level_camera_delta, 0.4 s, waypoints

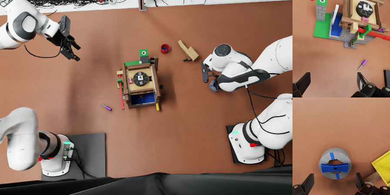R 418 1097 513, 25 97 1, -1 -1 100, 82. L -360 896 577, 51 84 -16, 16 -28 -94, 88. Camera 1171, -1 94 35, 100 1 0

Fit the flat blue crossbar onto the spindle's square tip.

R506513497500499504501 L500500500500500500500
